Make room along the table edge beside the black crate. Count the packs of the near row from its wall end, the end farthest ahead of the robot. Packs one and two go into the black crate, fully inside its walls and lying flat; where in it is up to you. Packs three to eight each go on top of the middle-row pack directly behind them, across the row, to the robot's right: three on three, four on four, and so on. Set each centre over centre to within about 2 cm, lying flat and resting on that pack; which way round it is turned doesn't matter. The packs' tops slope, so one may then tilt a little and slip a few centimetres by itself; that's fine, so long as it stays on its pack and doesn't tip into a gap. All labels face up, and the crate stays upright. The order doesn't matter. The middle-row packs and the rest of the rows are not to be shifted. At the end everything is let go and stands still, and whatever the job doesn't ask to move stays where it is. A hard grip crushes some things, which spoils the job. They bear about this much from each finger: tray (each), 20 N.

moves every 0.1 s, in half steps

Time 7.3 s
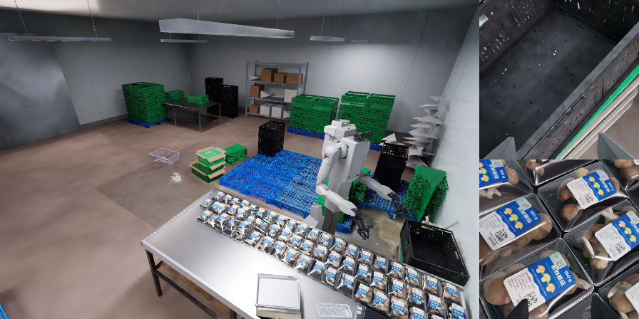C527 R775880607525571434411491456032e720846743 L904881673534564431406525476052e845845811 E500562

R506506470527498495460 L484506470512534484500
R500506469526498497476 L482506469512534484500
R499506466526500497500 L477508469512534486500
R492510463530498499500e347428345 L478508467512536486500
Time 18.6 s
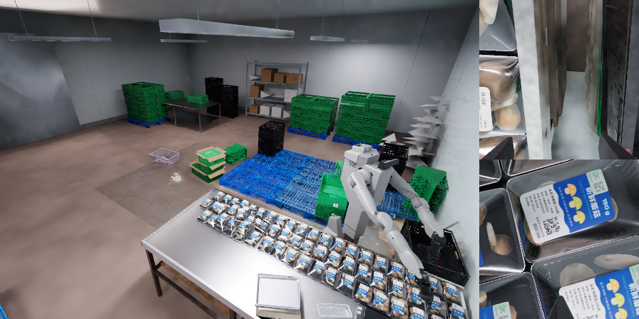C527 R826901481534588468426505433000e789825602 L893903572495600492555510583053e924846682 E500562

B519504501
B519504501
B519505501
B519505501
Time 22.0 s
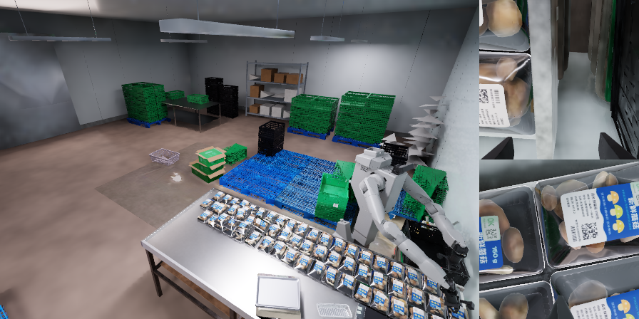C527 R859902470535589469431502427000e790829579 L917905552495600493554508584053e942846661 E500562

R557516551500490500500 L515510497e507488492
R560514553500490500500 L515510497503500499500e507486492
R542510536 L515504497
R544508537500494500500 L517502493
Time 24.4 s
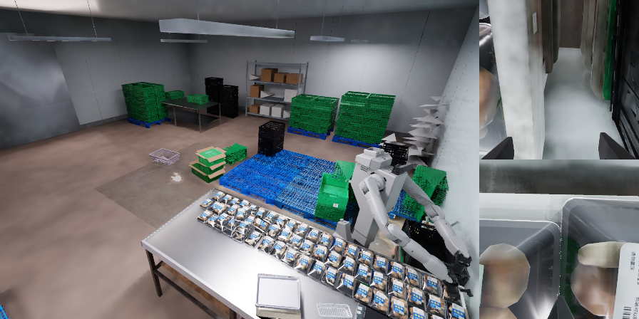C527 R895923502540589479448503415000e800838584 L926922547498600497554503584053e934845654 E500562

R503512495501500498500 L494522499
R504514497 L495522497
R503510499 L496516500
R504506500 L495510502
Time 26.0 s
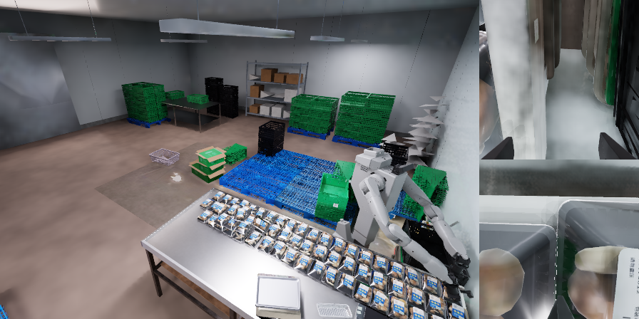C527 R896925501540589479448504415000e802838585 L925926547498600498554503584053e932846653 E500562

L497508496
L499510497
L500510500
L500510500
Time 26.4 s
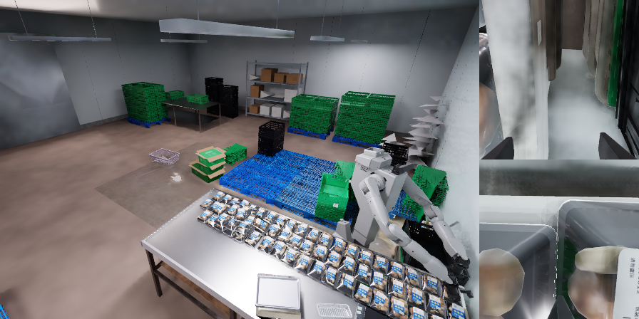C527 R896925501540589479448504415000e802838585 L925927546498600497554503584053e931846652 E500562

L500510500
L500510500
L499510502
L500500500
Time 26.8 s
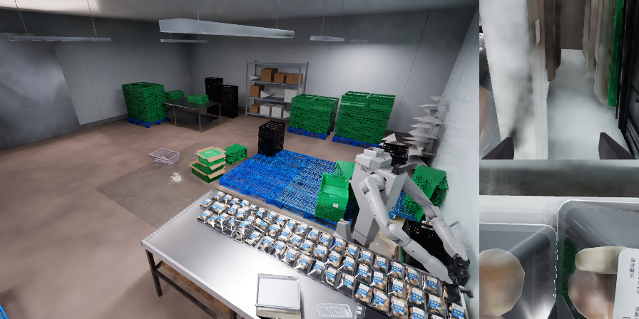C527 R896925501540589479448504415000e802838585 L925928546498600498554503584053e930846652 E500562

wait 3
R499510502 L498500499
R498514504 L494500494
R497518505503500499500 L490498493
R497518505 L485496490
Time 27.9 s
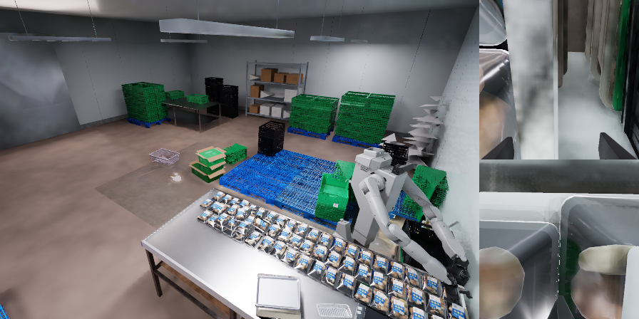C527 R896927502541589479448504415000e803839585 L922928545498600498555503584053e928846651 E500562

R499520502 L498496495
R500520500 L502498496
R501520503 L502498496
R500522504 L502498496
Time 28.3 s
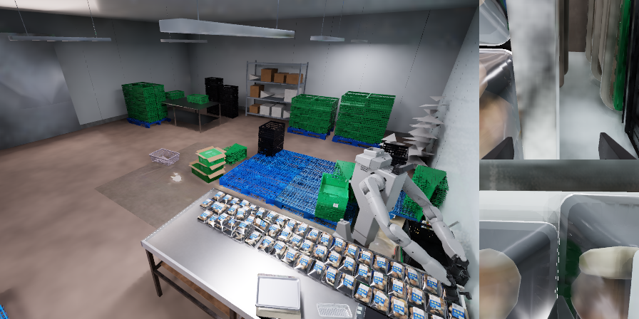C527 R896930502542588480448506415000e805840586 L922928545498600498555503584053e927845651 E500562

R498520504500498500500 L502498496
R494520499
R489520494
R488524493
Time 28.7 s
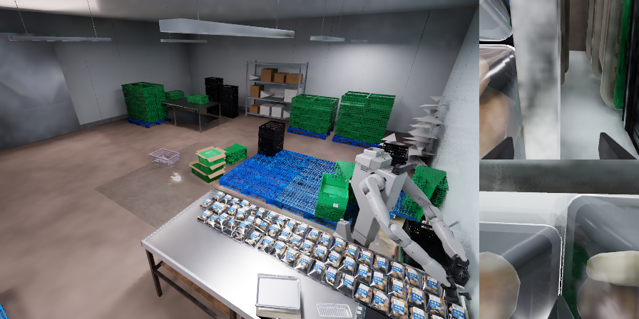C527 R896931501544588481450507414000e807841587 L922927544498600498555503584053e927845650 E500562

R489522494501500503500
R489522494
R489522494
R487524495
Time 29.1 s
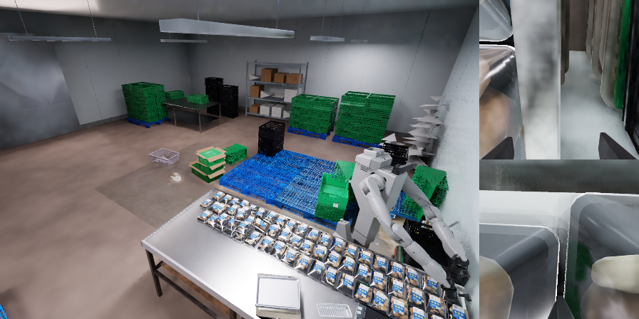C527 R897933501545588482450508414000e811841588 L922927544498600498555503584053e927845650 E500562

R488526498
R488528501
R490528501
R490528501
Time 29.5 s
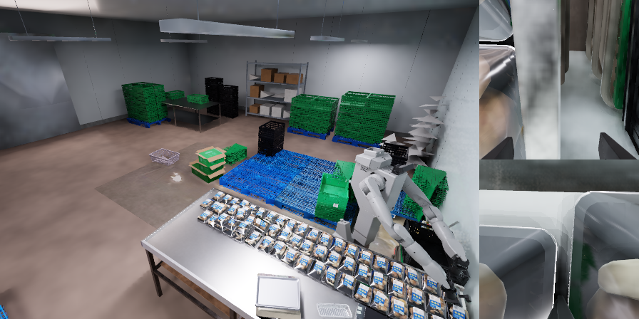C527 R897935500545587482450508414000e814842589 L922927544498600498555503584053e927845650 E500562

R486532501
R500500500500500500500 L500500500
R500500500
R501502503
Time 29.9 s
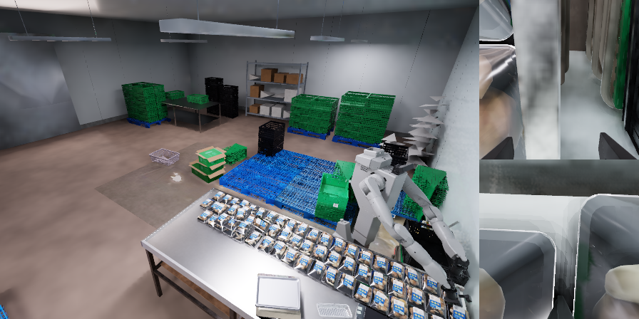C527 R898936500545587481450507413000e815842590 L922927544498600498555503584053e927845650 E500562

R496504503
R496504500
R497504501
R497506501
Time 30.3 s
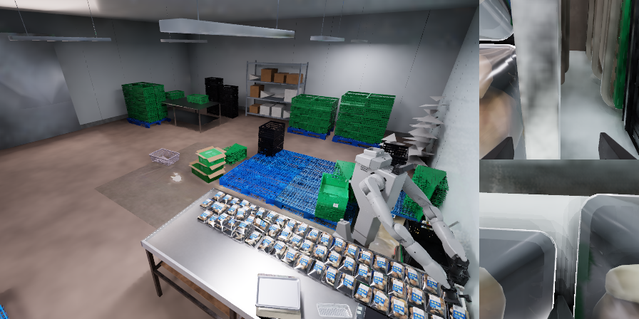C527 R898936500545587481451507413000e815842590 L922927544498600498555503584053e927845650 E500562

R497504501
R497504501
R497504501
R490496506501502503500 L498514499
R482488508502502505500 L496524498
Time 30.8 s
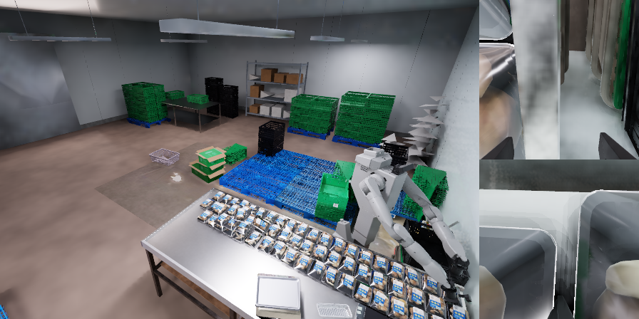C527 R897935501543588481450506414000e813842589 L922928544498600498554503584053e927845650 E500562

R485490508 L491522491
R494494499 L483514486
R497502494 L493514501
R501506494 L506518519
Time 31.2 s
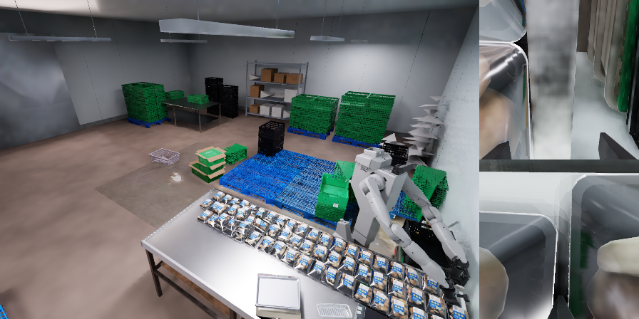C527 R894935501542589482449507414000e809842588 L920929543498600498554503584053e923845648 E500562

R502506496 L507530520
R502506496 L514548517
R503504499 L506540510500500500500
R504506500 L501528507497502501500
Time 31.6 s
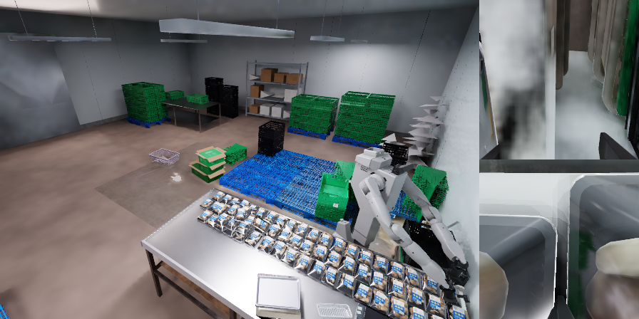C527 R894935501543589482449508415000e810842588 L924934544498600496553505585053e925846650 E500562

R508506507 L491514500495502504500
R512504511 L493506492493502505500
R521504525501498498500 L487502482492502507500
R527504538505496496500 L484500475490502506500
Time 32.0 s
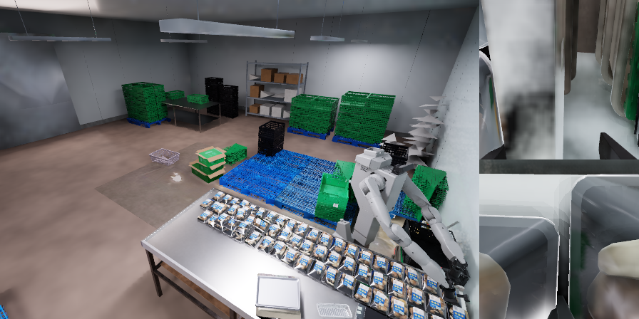C527 R894935501541589480448504415000e809842588 L923935543495600493554509584053e925847651 E500562

R527494535508494493500 L486498476487500507500
R528482529512494491500 L480498478486502509500
R526462519518490487500 L476484473482502513500
R527444510523486483500 L470470468480502516500
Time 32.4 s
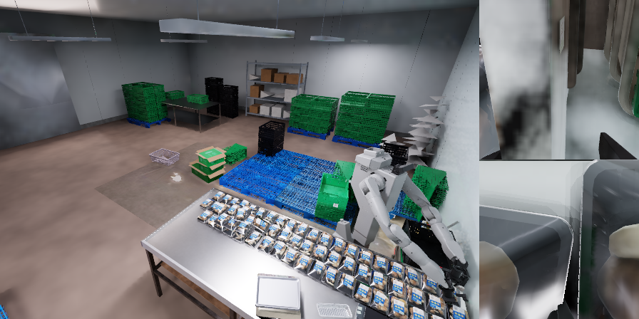C527 R893935503543589485450510414000e806842587 L924936542494599488554513583053e927848652 E500562

R522432505520486484500 L463446467478502515500
R525418495515490485500 L460426465480502516500
R531416514509492487500 L466406484486502513500
R535418532506494489500 L479392498491502509500
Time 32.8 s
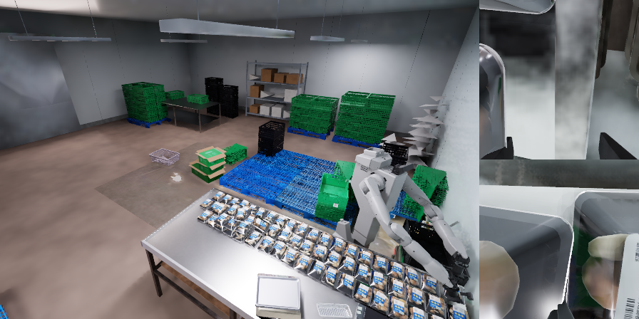C527 R892919500548587494454519413000e803835583 L921923540487597480552524582053e935847657 E500562

R534446534505494491500 L484424496493502505500
R526480528506494494500 L487464486493502505500
R524502527506494497500 L480488487495502504500
R526502528506494497500 L474494488495502504500
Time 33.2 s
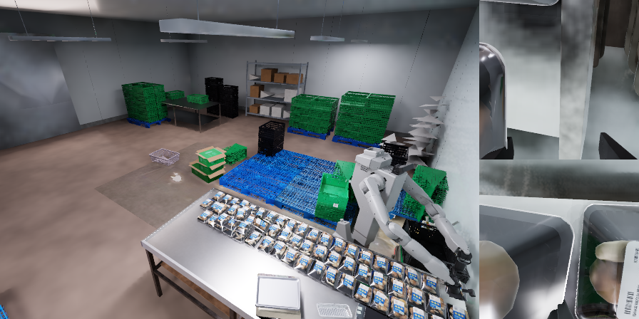C527 R893915501549587495455520413000e799833581 L923916540488597479552525582053e939846659 E500562

R528496524506496494500 L474492488494502506500
R529494522504496493500 L474494488494502506500
R525496520506496494500 L477494488495502504500
R524496522506496494500 L477492488495502504500
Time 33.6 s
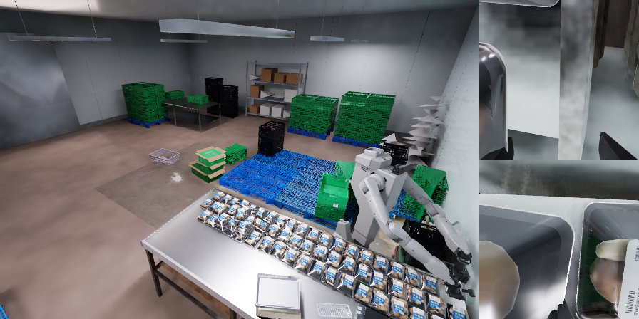C527 R893915501548587495455520413000e799833581 L922916540487597479552525582053e939846659 E500562

R524496522506496494500 L477492488495502504500
R525496520506496494500 L477492488495502504500
R524496522506496494500 L477492488495502504500
R524496522506496494500 L477492488495502504500
R525496520506496494500 L477492488495502504500
R525496520506496494500 L477492488495502504500
R541496547509492491500 L485492499492502507500
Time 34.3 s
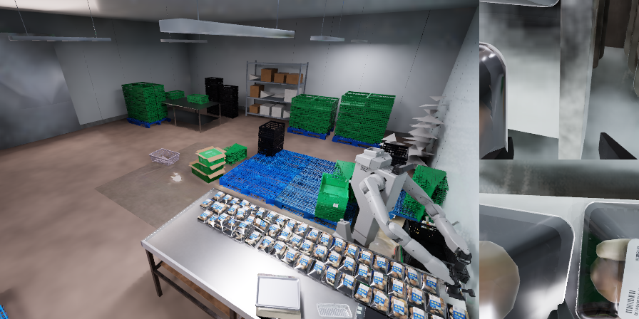C527 R893915501549587495455520413000e799833581 L922916541487597479552525582053e940846660 E500562

R556496573513490489500 L490494510489502508500
R558496574513490489500 L493496510489502508500
R564498587512490491500 L503496524492500507500
R570496594509492491500 L503488536492500507500
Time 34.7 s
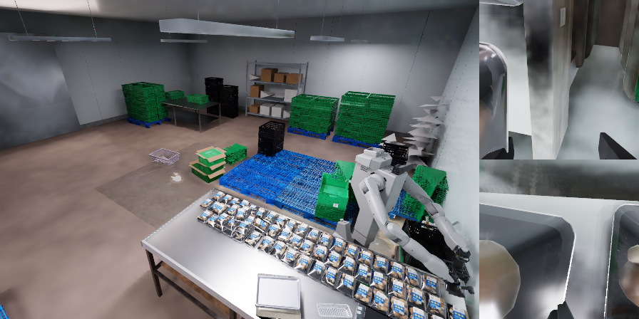C527 R897915508549587496456521412000e796834582 L927917547487596477551526582053e946848666 E500562

R570494594510492490500 L502486538493502508500
R570498602512490491500 L509490541493500508500
R571500604511490492500 L508488545493500508500
R574498608511492492500 L507486549493502508500
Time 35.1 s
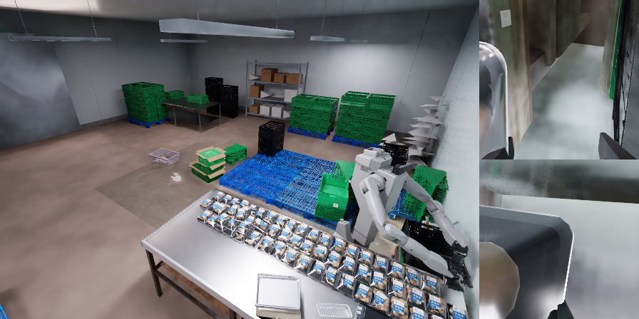C527 R905914519550587496457521412000e794837583 L933917559487596477551527582053e954849678 E500562

R562496592512492491500e502504501 L502488530493502508500
R562498595512490491500e504500500 L503488531492500507500
R565490594509492491500 L503486536492500507500
R576482603507492490500 L507484547492502507500
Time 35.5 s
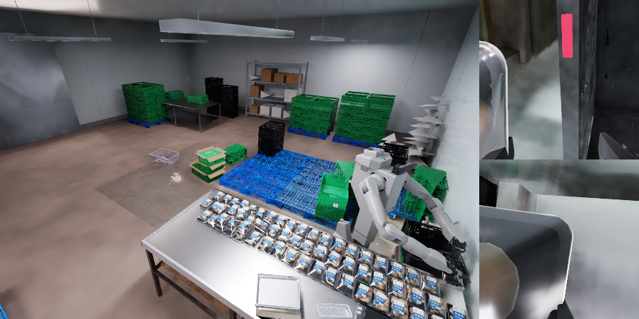C527 R911915529550587496457521412000e794838584 L939917569487596476550527582053e961849688 E500562

R565490594510490490500 L506490531493502508500
R560498599511490492500 L507492533494500506500
R563498602511492492500e519504503 L507490538492500507500
R569496612511492492500e521502502 L511486547492502507500
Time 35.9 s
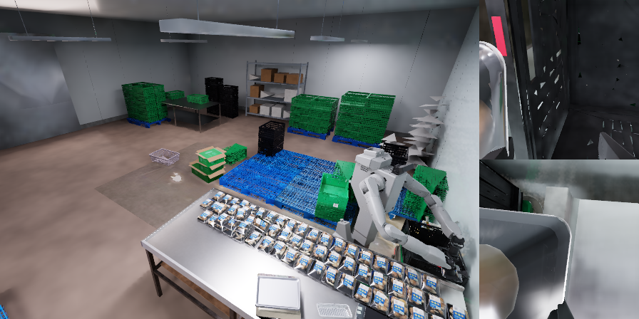C527 R917916539550586497458521412000e795840585 L944917580487596477550526583053e966848698 E500562

R562490595511490492500 L508490532492500507500
R567484595509490491500 L509488530493500505500
R567488600511492492500 L506486535492502507500
R571492613511490492500e530508507 L513488548492502507500
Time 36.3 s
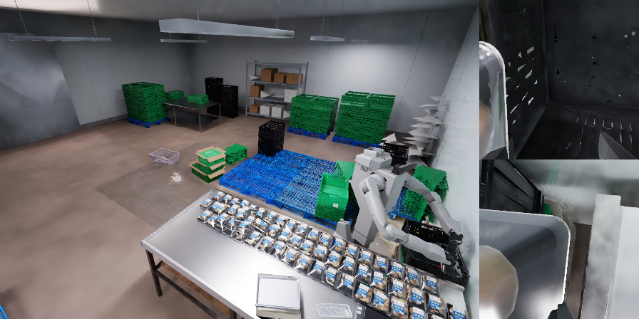C527 R924915549551586497459521411000e798840585 L950917590488596476549527583053e971846709 E500562

R558496602511490492500e527498501 L509492534494500506500e511500547
R559492600511490492500 L510492533494500506500e509500546
R563484598511492492500 L504488534492502507500
R571486609511492492500 L508490548492502507500
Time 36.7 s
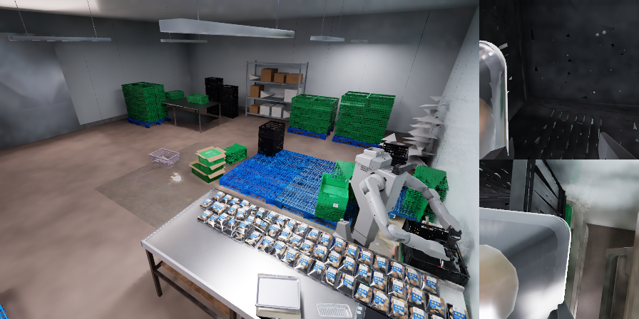C527 R931915559551586497460521411000e801841586 L956916600487596476548527583053e974844719 E500562

R560490603511490492500 L509494534493500505500
R557494604511490492500e532500504 L510494535494500506500
R558492607511492492500e535498503 L508488536492502507500
R565486611510492494500 L513486543492502507500
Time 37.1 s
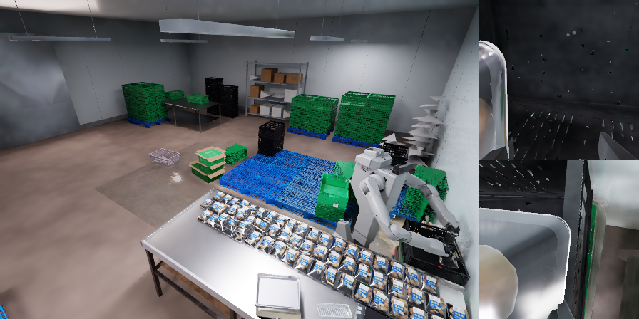C527 R937916570551586498461521410000e806841587 L962917612488596476547527584053e977840730 E500562

R561482597511490492500 L509488530493500505500
R558486602511490492500 L508490532493500505500
R556490606511492492500 L506490535492502507500
R561492618511492492500 L514490546492502507500
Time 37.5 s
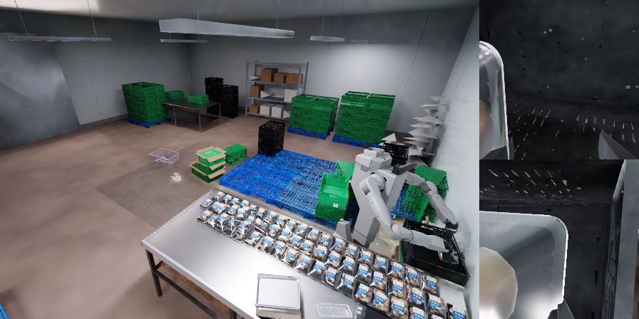C527 R945915579552586498462521410000e811843589 L968917622488596476547527584053e979834739 E500562

R554492607513490493500e539506512 L511490531494502506500
R550490605513490493500e539504512 L509490530494500506500
R550486596510492494500 L503488524492500507500
R552484597510492494500 L502488526492500507500
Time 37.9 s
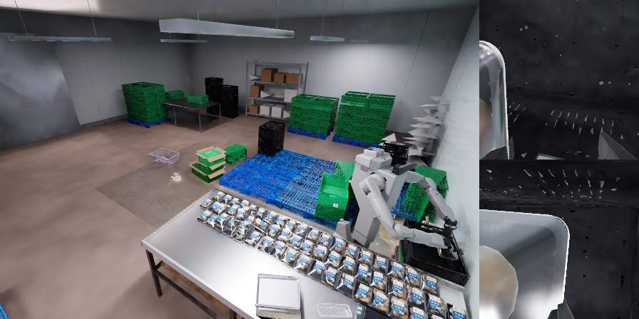C527 R950916589552586498463521410000e816844591 L974917632488596476546527585053e981829747 E500562

R549488597511492492500 L505490525493502505500
R537490579513492493500 L493490505493502505500
R530492571512492495500 L486490497492502507500
R527492567512492495500 L485490494492502507500
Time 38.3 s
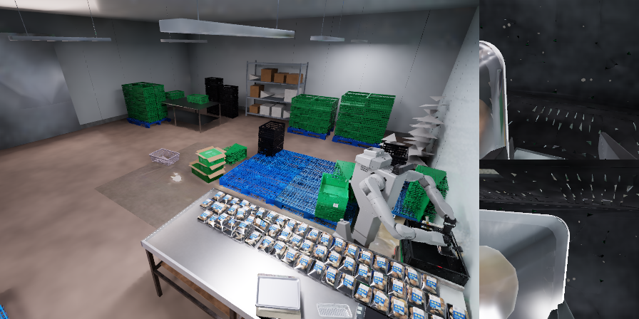C527 R954915595552585499463521409000e820845593 L978917638489597477545526585053e981825752 E500562

R530490571510494494500 L486490497492502507500
R530490571512494495500 L486488497492502507500
R527490567512492495500 L483488493492502507500
R525490566512492495500 L482490490492502507500
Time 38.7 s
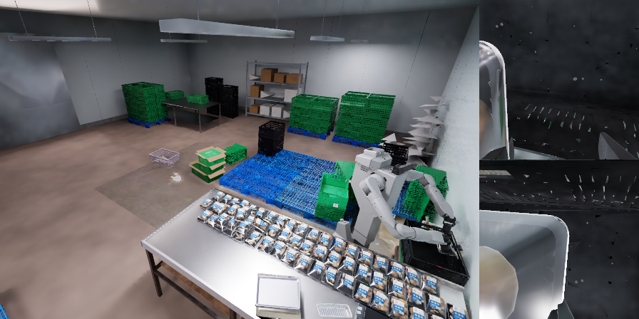C527 R956915598552585499464521409000e822846595 L980917641489597477545526585053e981823754 E500562

R525492563510492494500 L481490489492502507500
R526492564512492495500 L482490490492504507500
R522492560512494495500 L480490487492504507500
R521492554510494494500 L477490480490502506500
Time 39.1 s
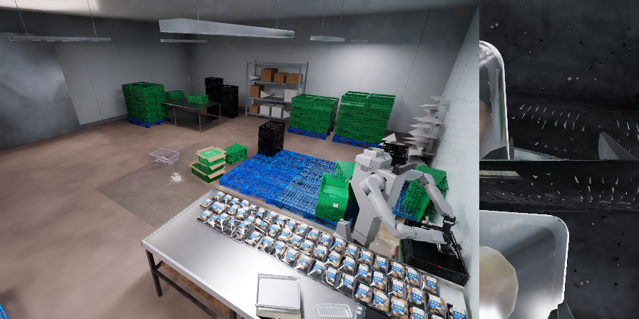C527 R958915600552585499464522409000e823846595 L981917643489597477545526585053e982822756 E500562

R516492550510494494500e511498501 L475490475490502506500
R516490550510492494500e511496501 L473490474492502507500
R517488548511492497500 L475490475492502507500
R517486548512492495500 L475490475492502507500
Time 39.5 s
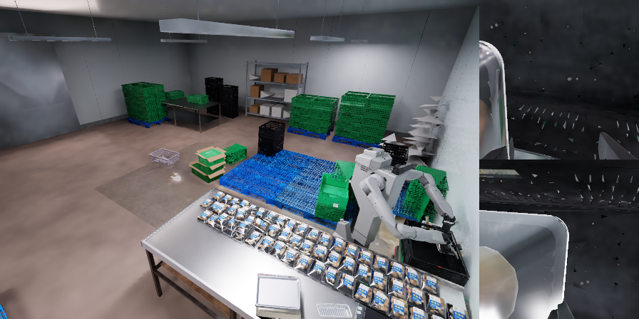C527 R958916600552585499464521409000e823846595 L981917643489597477546526585053e981822756 E500562

R517488548512494495500 L475488475492502507500
R517488548510494494500 L476488473492502507500
R517488548510494494500 L476490473492502507500
R518512542510492494500 L477512467492502507500
R519534536510492494500 L478532461492502507500
R520556529510494494500 L476554455492504507500
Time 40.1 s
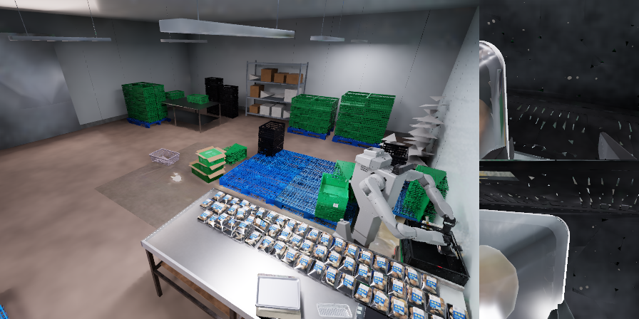C527 R959920599554584500465522409000e824847596 L982922642489597476545526585053e981825754 E500562

R518568530509494496500 L474566456492504507500
R518552535507494495500e516536534 L472550460492502507500
R517550539507494495500e515542540 L471550466492502507500
R517560544510496494500 L476556469492502507500
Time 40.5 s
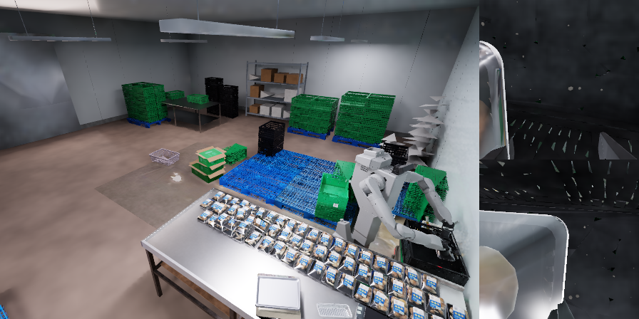C527 R959932596554584499465522409000e827852601 L982934639489596476546527585053e979832749 E500562

R515568547511494497500 L477564471492502507500
R515568547508494498500 L471568473494502506500
R519564545509494496500e526540553 L473566474493502505500
R522560544507496495500e527542556 L474562472492502507500
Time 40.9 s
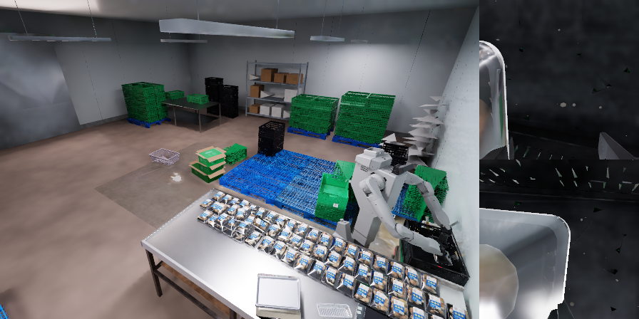C527 R959944596554584500466522409000e830856607 L982946639489596476546527585053e976838745 E500562

R516570550509496496500 L472566476493502508500
R514574549508494498500 L474570477494502506500
R520564543506496497500 L474564472494502506500
R526560537502498496500e550526571 L476562469498502504500
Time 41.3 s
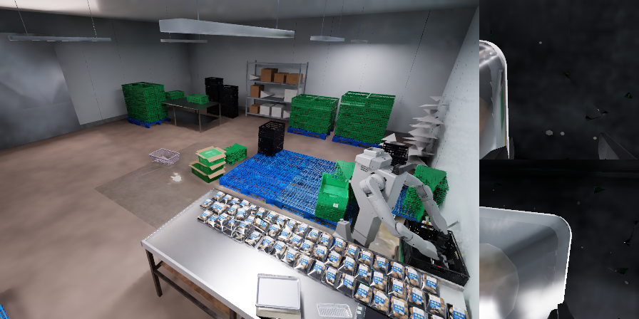C527 R958961597553585500465522409000e837861617 L982962639488596476545526585053e972847740 E500562

R530562537498500499500e562524586 L478564470502502501500e466556459
R525548541 L478546470e473544467
R524542545502498501500 L476540473500502504500
R531536540502498496500 L478540474500502504500
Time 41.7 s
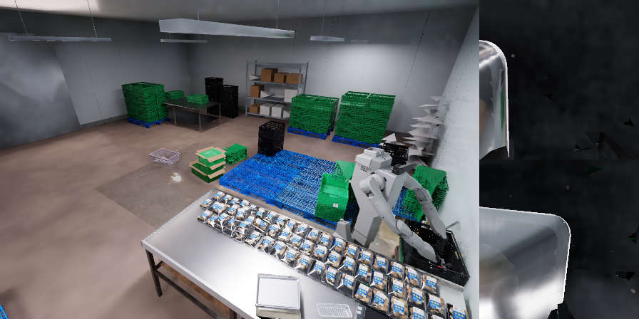C527 R958972597551586496462518409000e846864629 L983972639490598481546521586053e968853735 E500562

R532528533499500497500 L480530466
R530510537e551492557 L478512470e488518480
R529494539505496496500e522498523 L477498471494502503500e494510490
R527500538506496494500 L479500468494502503500
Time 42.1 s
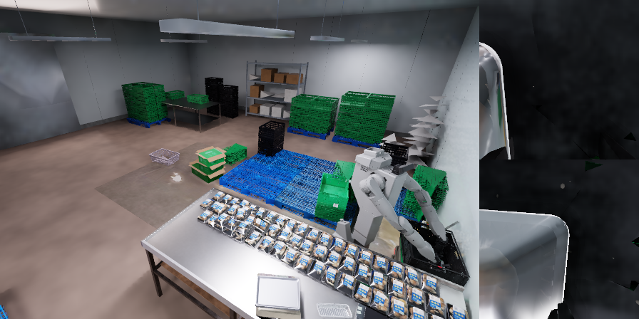C527 R959975597550587492460515409000e854862637 L984976640492598483547519586053e966856732 E500562

R509502509502498496500 L487500491499502502500
R492504485497500501500 L500498513505502498500
R481500464495502502500 L509492530508500498500
R478496452492506502500 L517490536515500492500
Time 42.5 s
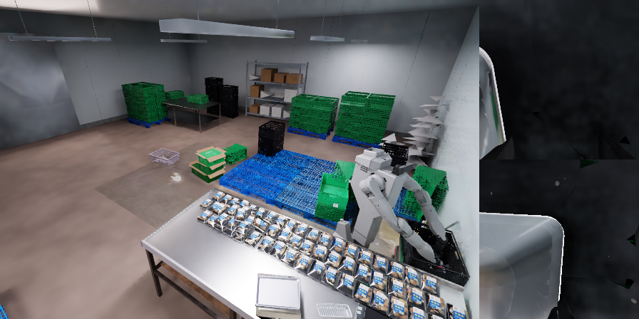C527 R958976596550586491460514409000e850864634 L982975641492599487548515587053e967855733 E500562

R477494451491506504500 L524488543522500489500
R480470466494504503500 L521464528514500492500
R486442479 L513440514
R484412480 L508414514
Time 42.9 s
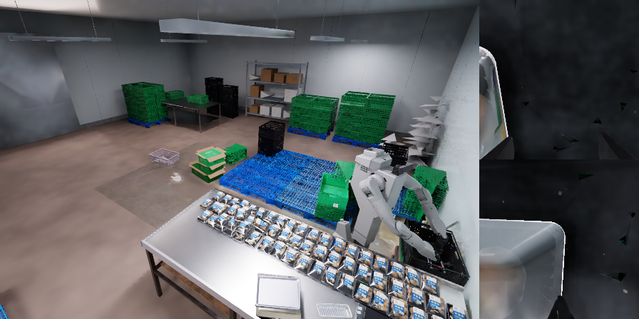C527 R958968596549586490459513410000e841865625 L982967645495600494548508587053e970851736 E500562

R479396472 L513398514
R481382476e418496433 L516386513
R484374482e429492443 L515380515
R483384486 L510380515
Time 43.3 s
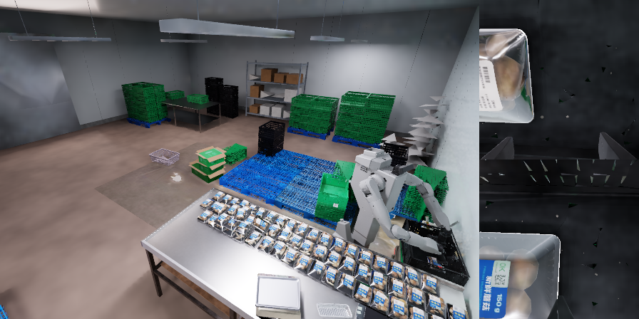C527 R956944593549586488458512410000e827864612 L982944645495600494548508587053e976840744 E500562

R481390492 L508380514
R488384489 L509382512
R487386491 L509382512
R487400491e478458449 L509396512
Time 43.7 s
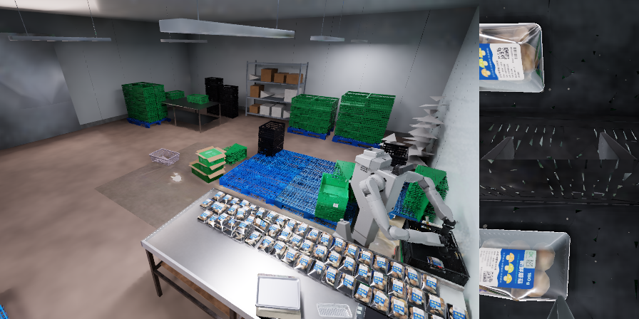C527 R955922597549587490459513410000e821861606 L981921646495600494548508587053e981829750 E500562

R490410485e485448444 L509408512
R491446475495502502500 L510452510
R498474470493502501500 L510486510
R495502484 L509504509
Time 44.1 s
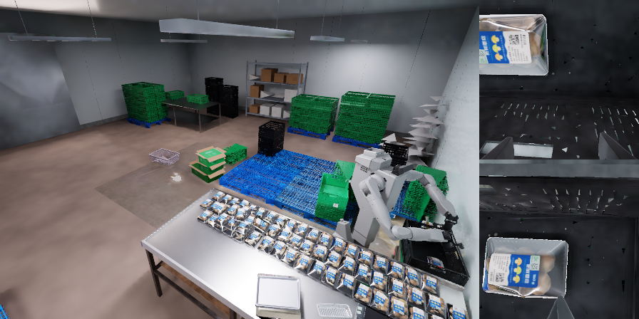C527 R955909594550586488459512410000e820854599 L982910646496600492548508587053e982823753 E500562

R490514493 L506508510
R491512491 L507506508
R495506488 L507506508
R497504489 L505506507
